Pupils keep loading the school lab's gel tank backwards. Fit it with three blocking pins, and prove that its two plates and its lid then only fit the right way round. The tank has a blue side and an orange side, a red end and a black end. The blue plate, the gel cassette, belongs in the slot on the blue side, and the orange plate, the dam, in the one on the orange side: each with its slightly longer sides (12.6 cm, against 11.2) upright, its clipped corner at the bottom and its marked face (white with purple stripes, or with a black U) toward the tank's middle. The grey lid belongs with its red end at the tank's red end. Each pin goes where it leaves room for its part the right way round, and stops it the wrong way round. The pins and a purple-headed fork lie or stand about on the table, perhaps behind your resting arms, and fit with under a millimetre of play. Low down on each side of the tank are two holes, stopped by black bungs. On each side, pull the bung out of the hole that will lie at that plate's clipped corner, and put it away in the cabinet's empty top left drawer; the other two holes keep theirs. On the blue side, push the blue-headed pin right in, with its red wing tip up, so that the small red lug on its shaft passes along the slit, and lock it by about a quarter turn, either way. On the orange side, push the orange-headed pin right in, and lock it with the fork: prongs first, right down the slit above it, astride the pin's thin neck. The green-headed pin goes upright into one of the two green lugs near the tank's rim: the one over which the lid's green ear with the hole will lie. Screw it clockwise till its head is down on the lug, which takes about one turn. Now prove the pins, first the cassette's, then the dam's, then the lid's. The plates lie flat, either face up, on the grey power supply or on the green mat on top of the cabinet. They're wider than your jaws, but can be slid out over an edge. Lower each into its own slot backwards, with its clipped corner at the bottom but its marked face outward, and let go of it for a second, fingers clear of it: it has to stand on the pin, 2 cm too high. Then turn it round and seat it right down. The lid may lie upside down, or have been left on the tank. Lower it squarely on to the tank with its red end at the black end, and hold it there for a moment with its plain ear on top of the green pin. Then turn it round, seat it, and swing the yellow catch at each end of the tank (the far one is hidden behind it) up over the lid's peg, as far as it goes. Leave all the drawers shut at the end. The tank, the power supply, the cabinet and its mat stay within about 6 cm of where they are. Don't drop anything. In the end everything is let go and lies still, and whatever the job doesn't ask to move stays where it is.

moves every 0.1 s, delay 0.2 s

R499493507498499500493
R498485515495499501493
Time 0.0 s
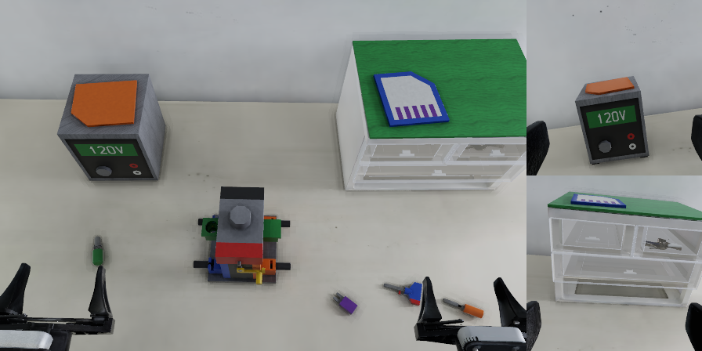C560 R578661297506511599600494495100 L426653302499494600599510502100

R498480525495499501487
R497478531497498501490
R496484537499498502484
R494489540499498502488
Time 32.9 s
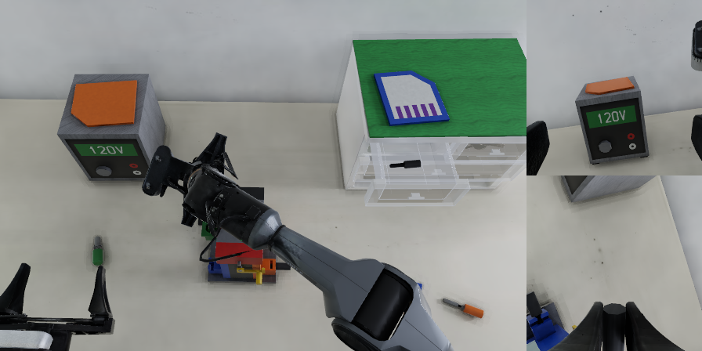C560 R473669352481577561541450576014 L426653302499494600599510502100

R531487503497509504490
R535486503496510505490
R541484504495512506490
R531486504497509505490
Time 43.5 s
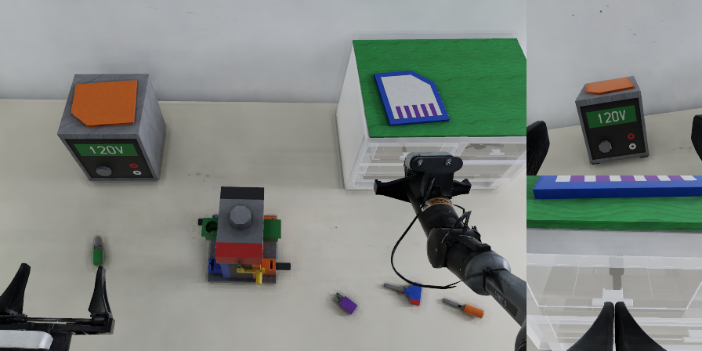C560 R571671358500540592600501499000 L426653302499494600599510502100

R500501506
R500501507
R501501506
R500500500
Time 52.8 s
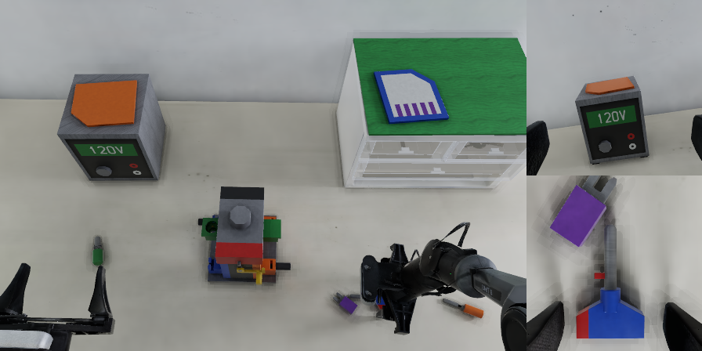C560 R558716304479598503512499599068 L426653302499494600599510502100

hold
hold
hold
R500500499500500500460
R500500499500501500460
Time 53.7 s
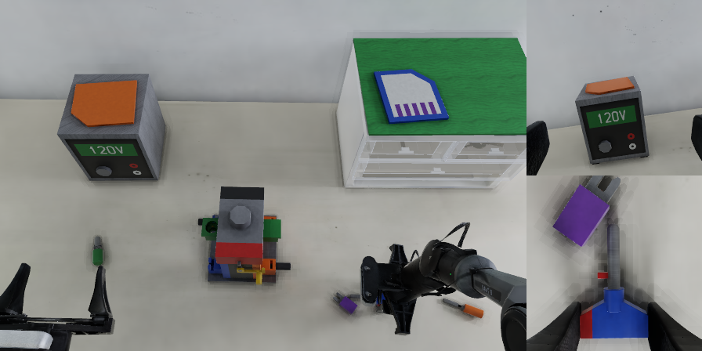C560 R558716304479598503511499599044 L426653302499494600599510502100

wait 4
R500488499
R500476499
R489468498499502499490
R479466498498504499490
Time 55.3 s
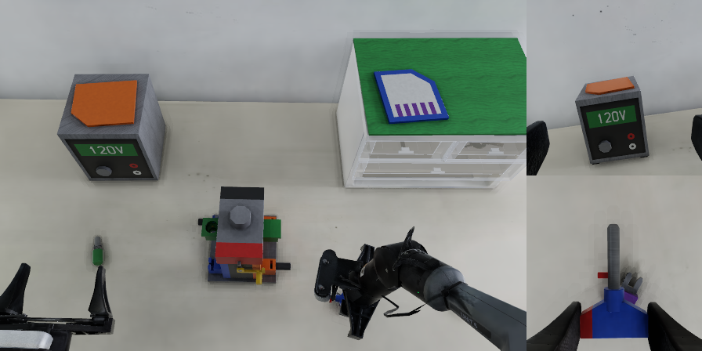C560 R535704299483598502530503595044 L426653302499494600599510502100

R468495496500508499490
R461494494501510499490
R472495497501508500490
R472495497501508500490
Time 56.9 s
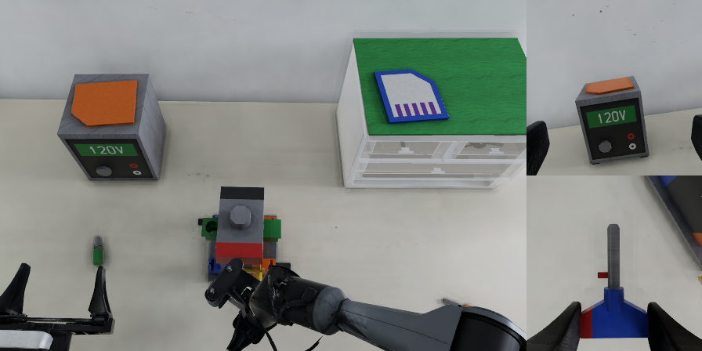C560 R492702292486599509563502578044 L426653302499494600599510502100

R457504506503508499490
R472502506503506499490
R477505506503505500490
R479507507502504500490
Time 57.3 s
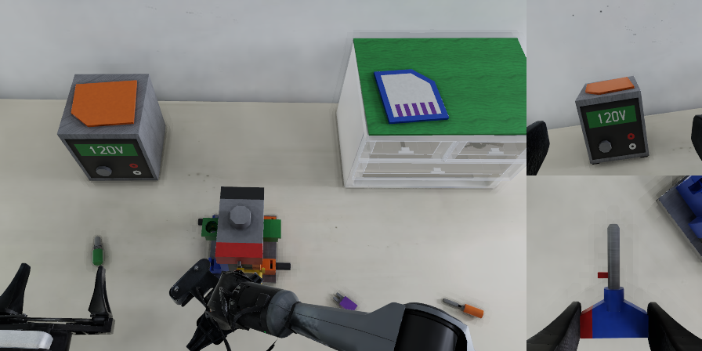C560 R480705292487598512569501572044 L426653302499494600599510502100

R477508508502504500490
R482505507502503500490
R489505506
R494506505
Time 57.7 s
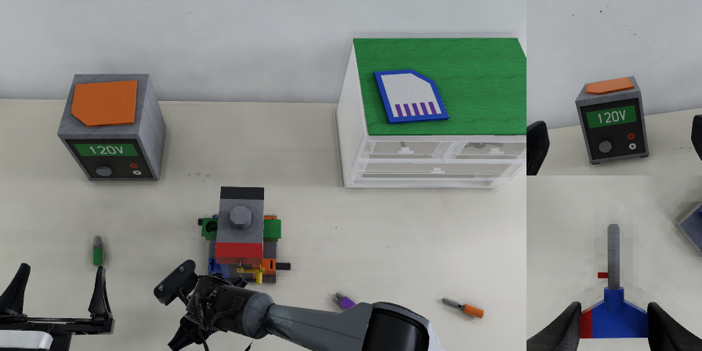C560 R473709293488598513573500568044 L426653302499494600599510502100

R496506505
R495503505
R495502506503499502490
R495503506503499502490
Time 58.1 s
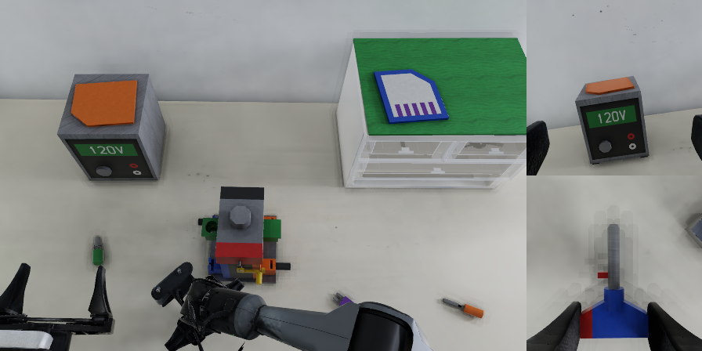C560 R472712293490599513574499568044 L426653302499494600599510502100

R496504505
R497506504
R497504504
R497501505
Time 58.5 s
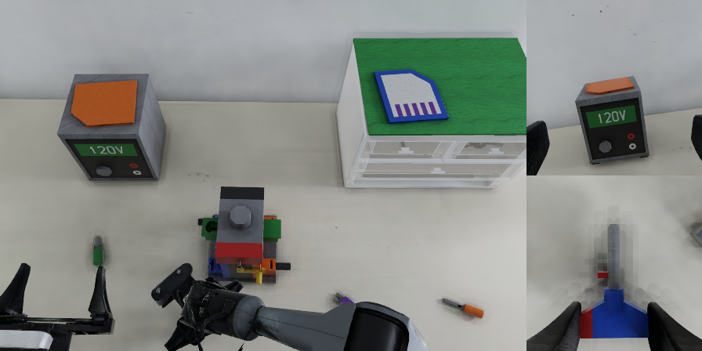C560 R472714293489598514574499568044 L426653302499494600599510502100

R497499505
R497497505
R497497505
R498497505
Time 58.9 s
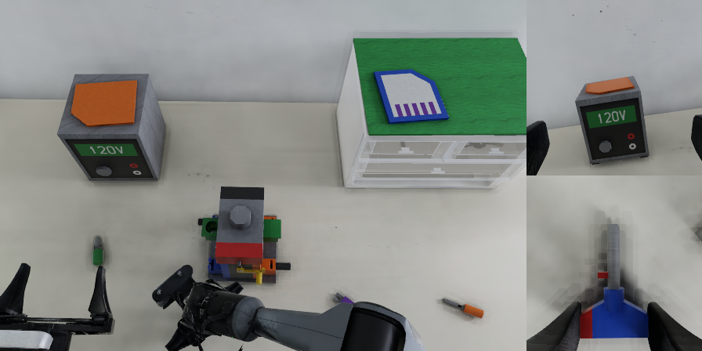C560 R472715293489598514574499568044 L426653302499494600599510502100

R498497504
R498498503
R498498502
R498498502
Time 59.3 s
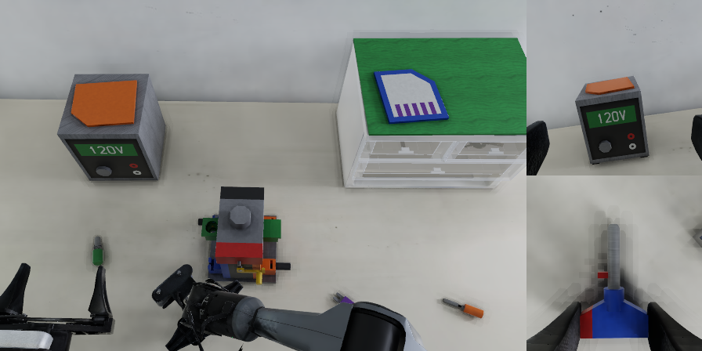C560 R472715294489598515573498568044 L426653302499494600599510502100

R498498501
R499499501
R499499500
hold
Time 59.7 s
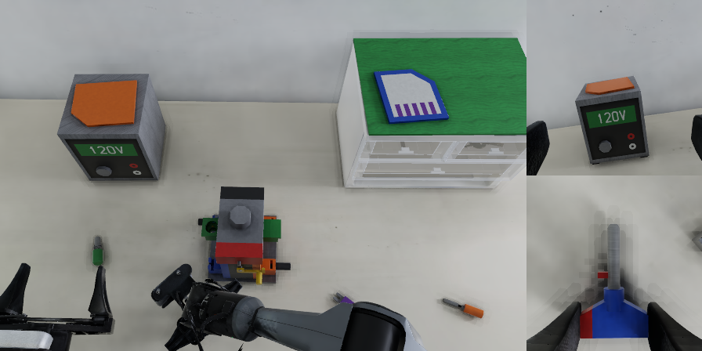C560 R471715294488598515573498568044 L426653302499494600599510502100

R500499500500500500518 L506500502496504506500
R500500500500500500518 L513500503493507512500
R506488499499501499515 L517501505490510517495
R511476499 L518503505489511519495
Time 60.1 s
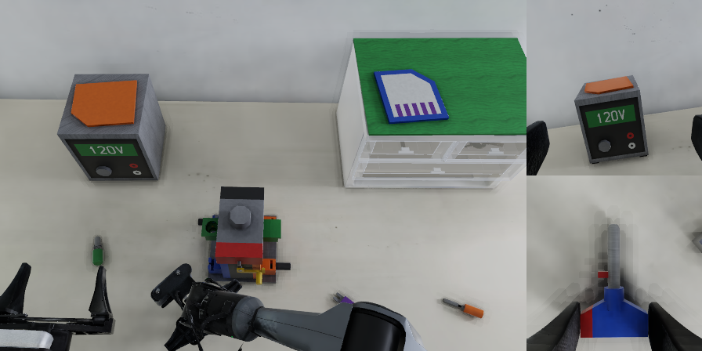C560 R471715294488598515573498568052 L427653302500495600599512500100

R523470498499503499500 L516505505490509517495
R534470497498505498500 L513506504492508516500
R542475498497507497500 L512506503493508514500
R532486499497506497500 L508503502495505510500
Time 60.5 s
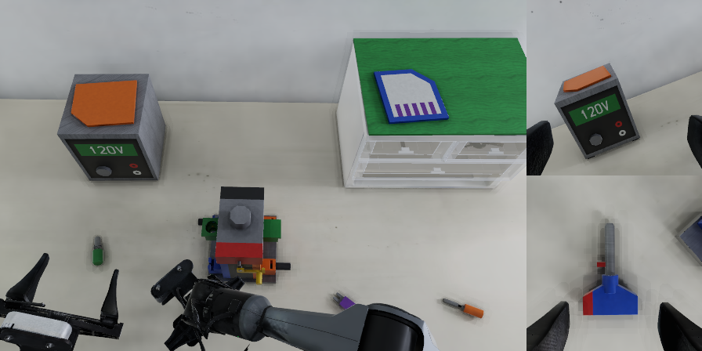C560 R475706294487598516574498567060 L433655303513508599594531485093

R535492501497506497500 L508504502495505509500
R540496502496507497500 L509505502494505510500
R547497504496508497500 L510507503493507512500
R536498503497506498500 L508505502495505510500
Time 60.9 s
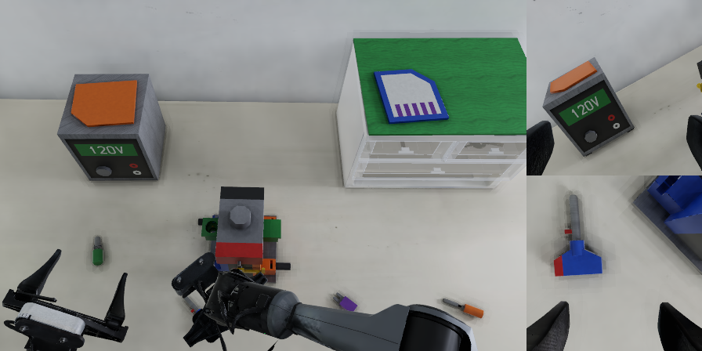C560 R486702294490598515578498563060 L436657304518515597589540477093

R535499504497505499500 L508506502495505509494
R537499505497505500500 L509506502495506510494
R543499507497506500500 L510507502494507511500
R534500506498505500500 L508505501495505509500
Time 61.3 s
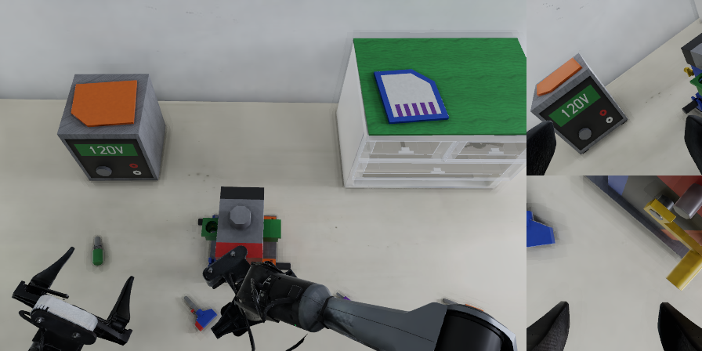C560 R498700296493599513583498556060 L439660304522523595582548469088

R534501506498505499500 L507506501495505510500
R537502507499505499500 L508507501494506511500
R543502508498506499500 L509508502494507512500
R533502505498505500500 L507506501495505509500
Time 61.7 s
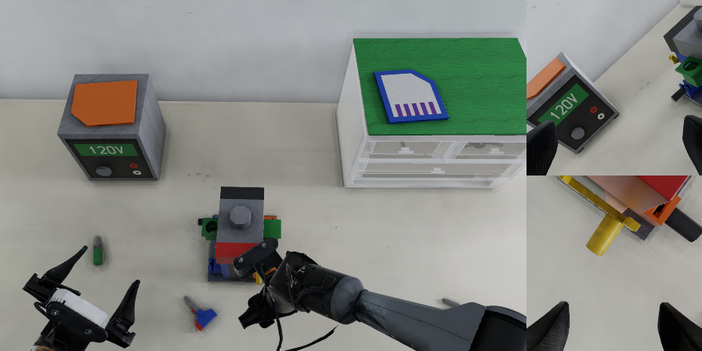C560 R509700298494599512586499552060 L441662304525530592576553462088

R533503505499505500500 L507506501495505509495
R536504506499506500500 L508507501495506510495
R542505508499507500500 L509508501494507512500
R533504506499505500500 L507506501496505510500
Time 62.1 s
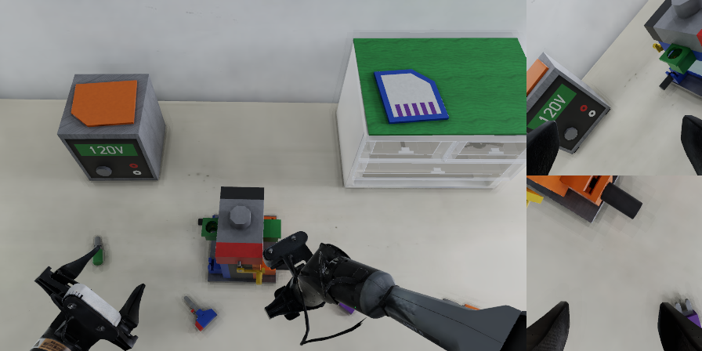C560 R522701301496599512589498545060 L444665304528539588566558453084

R533504505499505500500 L507506501496505510500
R536504505499506500500 L507507501495505510500
R542505506499507499500 L508508501494506511500
R533504503499505500500 L505506501495504509500
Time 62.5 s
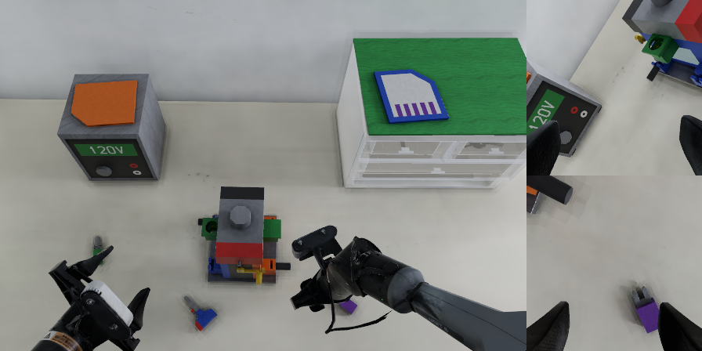C560 R534701304497599512592498538060 L446668304530547583555563445083

R533505503499505500500 L507508501494506511494
R536505504500506500500 L510511500492509514494
R527504502499505500500 L508509500494507512500
R515503499 L509510499494508512500
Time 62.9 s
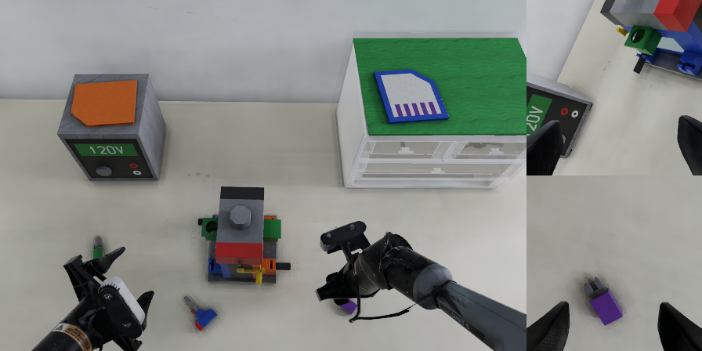C560 R544702306498599512595498532060 L448670304529554579545565439079

R505502497 L511512498492508514500
R502501496 L512514499491510518495
R501501496 L513515498491511519495
R501501496 L512516498492511519495
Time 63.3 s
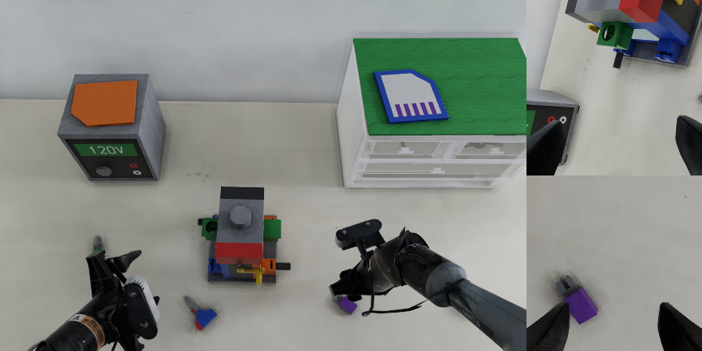C560 R549703307499599512596497529060 L452675303527566570526565428076

R501501496 L513516497492512520500
R501501497 L513516496492512520500
L513516496492511521500
L513516495492511521500
